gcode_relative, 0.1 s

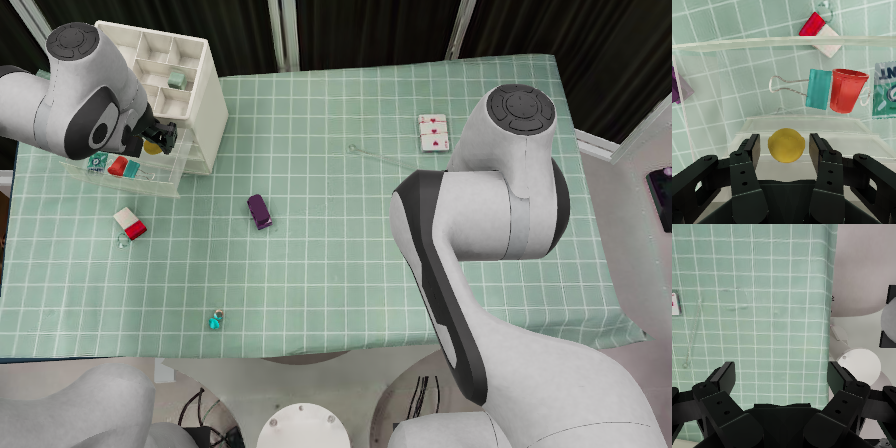R 335 -244 307, 3 1 -100, -100 1 -3, 85. L 551 268 164, 7 -5 -100, 21 98 -3, 46. Camera 1 -46 1161, 36 -2 -93, -2 -100 1

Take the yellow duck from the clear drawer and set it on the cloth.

T2 G91 G1 X0.0 Y0.0 Z0.0 A0.0 B0.0 C0.0 S46.1
